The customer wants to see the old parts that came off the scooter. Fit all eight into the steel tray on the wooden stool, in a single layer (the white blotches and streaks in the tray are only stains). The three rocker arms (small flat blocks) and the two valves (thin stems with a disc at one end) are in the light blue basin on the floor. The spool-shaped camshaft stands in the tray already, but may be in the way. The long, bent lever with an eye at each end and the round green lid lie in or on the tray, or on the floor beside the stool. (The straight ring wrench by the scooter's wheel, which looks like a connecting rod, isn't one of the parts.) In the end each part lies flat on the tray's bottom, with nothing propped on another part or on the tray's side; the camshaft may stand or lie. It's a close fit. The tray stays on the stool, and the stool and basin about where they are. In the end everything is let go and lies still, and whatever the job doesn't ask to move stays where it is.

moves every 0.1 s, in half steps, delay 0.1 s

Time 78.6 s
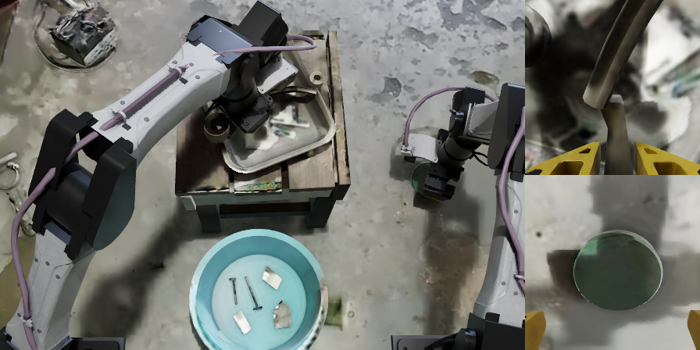C572 R598785340501600497532503595094 L491708339510599512569502428019

R499546496 L507428509513500488490
R501530503 L509410512517500487490
R502512511 L509410512515488488490
R503502516 L507414511510476489490
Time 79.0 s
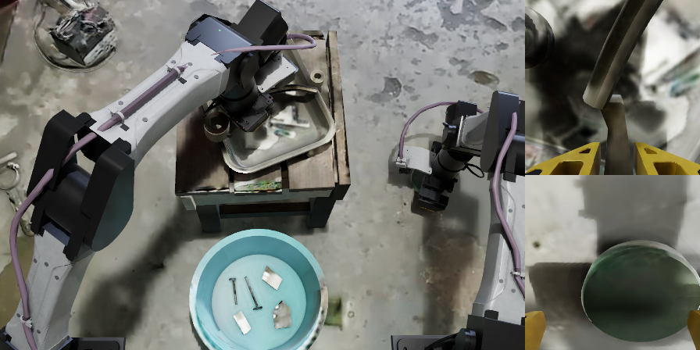C572 R597793336501600495532505595094 L491707340511598513569502428019

R503498514 L507424509506462489490
R502498511 L510424514506450489490
R503498510 L513426517508444490490
R502498511 L514434516505442491490
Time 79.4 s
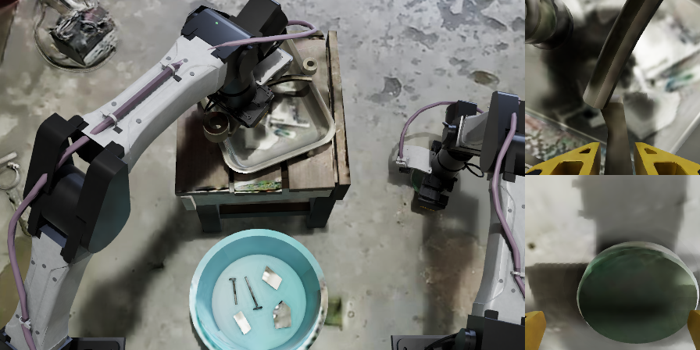C572 R597793337501600495532504595094 L490702339509599513580501440019

R503500510 L512448513505440493490
R503500510 L510462512502440494490
R503500510 L509474512501438498490
R500498511 L508478513501438498490
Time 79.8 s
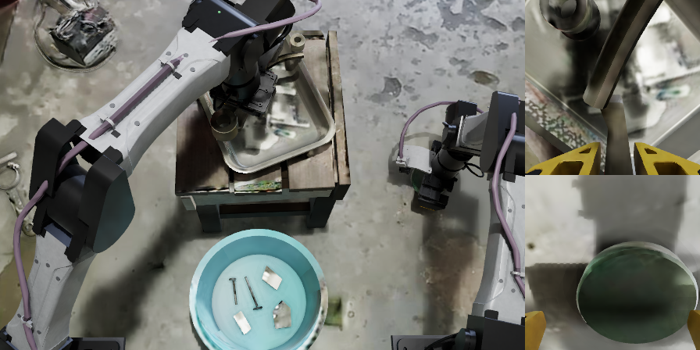C572 R597793337501600496532504595094 L491696339505599514593500464019

R500498511 L511480517503442497490
R502500507 L512480515506446496490
R502500507 L510488512507460498490
R502500507 L510492508507472498490
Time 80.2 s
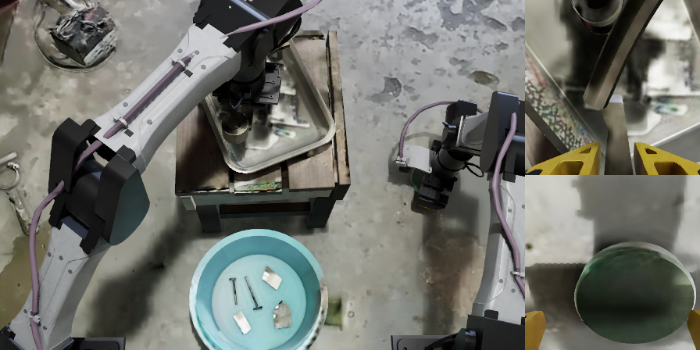C572 R597793337501600496532503595094 L492697340500599513599501490019

R502500507 L511496506508480501490
R502498507 L509494505508486501490
R501500504 L509498505508490501490
L507502505508494501490
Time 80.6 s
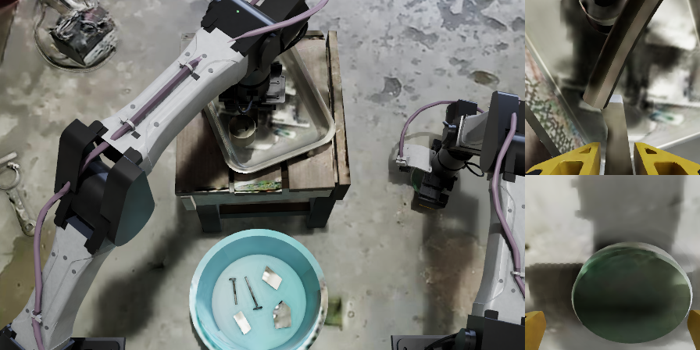C572 R597793338501600497532503595094 L494698340498599515600502499019

L504508499506496502490
L499504496
L499494497
L499490502
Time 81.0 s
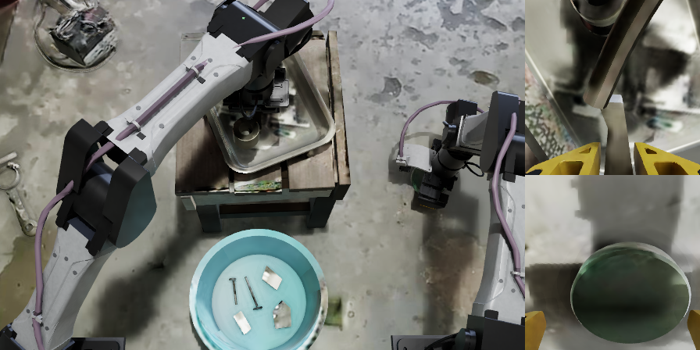C572 R597793338501600497532502595094 L495700340498599516600502500019

L497490501
L497490501
L497490501
L497486501
L499486502
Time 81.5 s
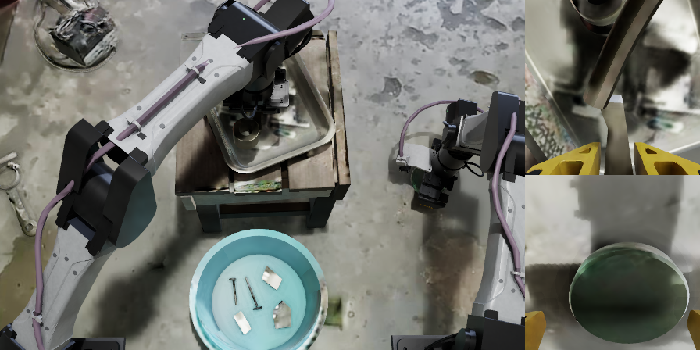C572 R597793338501600497532502595094 L495701340498599516600502500019

L499486502
L499486502
L499486502
L499486502
L499486502
L499486502
L499486502
L499486502
L499488502
L502488501
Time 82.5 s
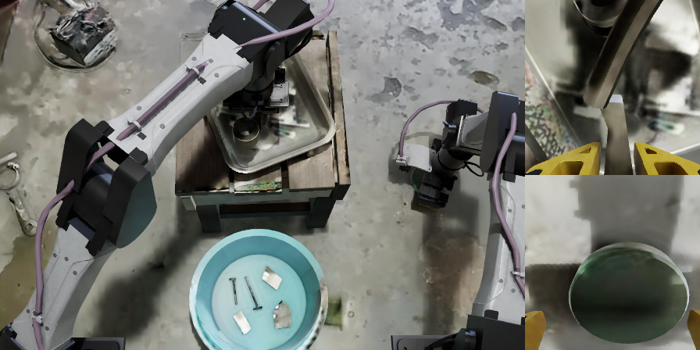C572 R597793338501600497532502595094 L495701340497599516600503501019

L502488501
L502488501
L502488501
L502488501
L502488501
L500488500
L500488500
R501502504 L501500496
R501504509 L505512493
R502504513500498500500 L503520491
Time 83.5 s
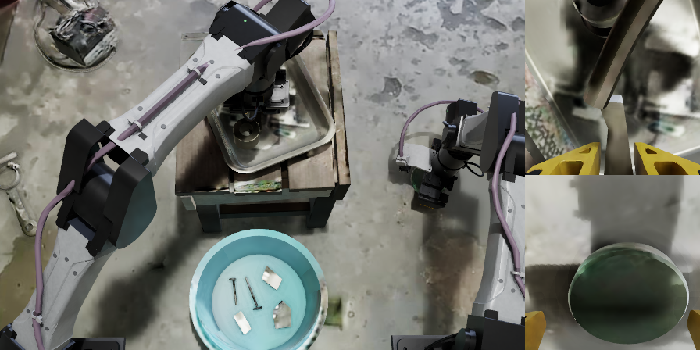C572 R597793339501600498532502595094 L495702340497599517600503501019

R500502511 L503516491
R500500506 L502502494
L501494498
R499500496 L501492503
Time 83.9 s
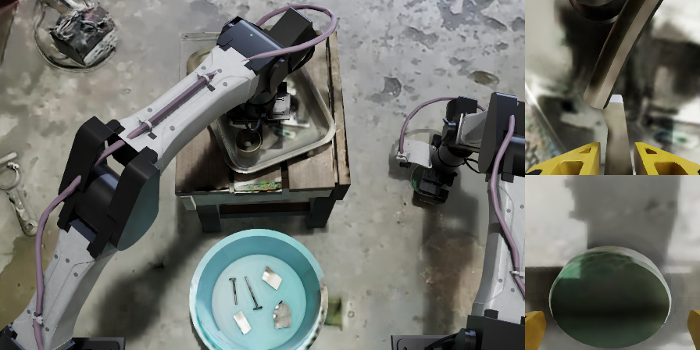C572 R598794341502600500531500595094 L495708338496599515600504501019

R499500496 L501494503
R499498496 L500492500
L500494500
L499494502
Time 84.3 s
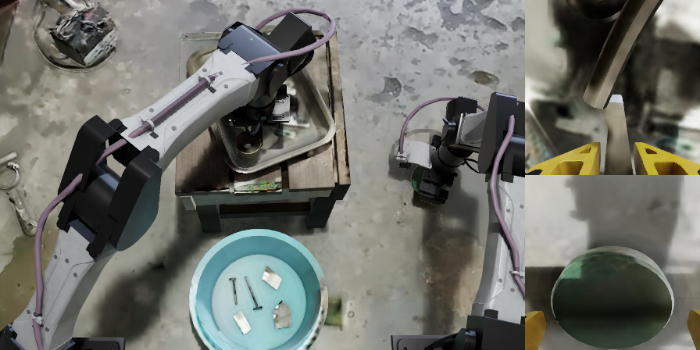C572 R598794341502600499531501595094 L495711338496599516600504501019

L501496503
L500490500
L500486500
L502482501
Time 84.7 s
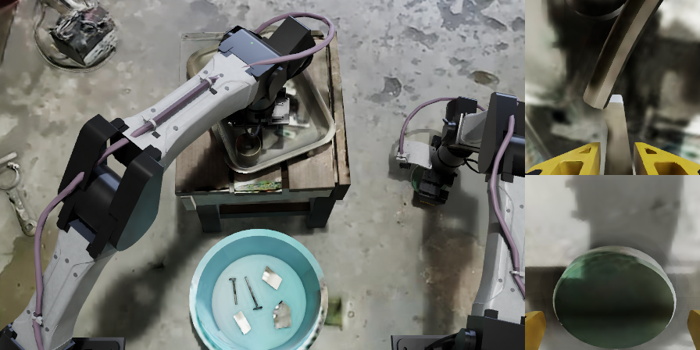C572 R598794341502600498531501595094 L495712338496599516600504501019

L501480503
L501480503
L501480503
L501480503
L501480503
L501480503
L501482503
L501488503
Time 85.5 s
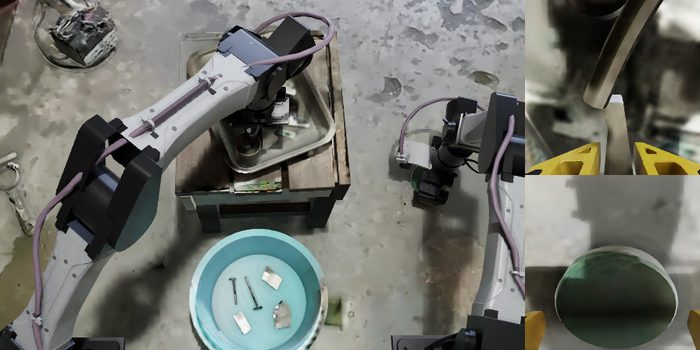C572 R598794340501600498531501595094 L495711338497599517600503501019

hold
hold
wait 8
R499508502 L500510500
R499514502 L501514498
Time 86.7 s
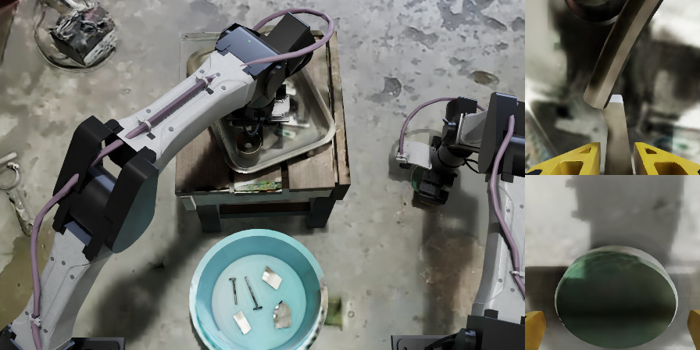C572 R598794341501600498531501595094 L496710339497598518600502501019

R500514500 L499514497
R498522493 L497516497
R497530486 L499518497
R495530483 L499518497
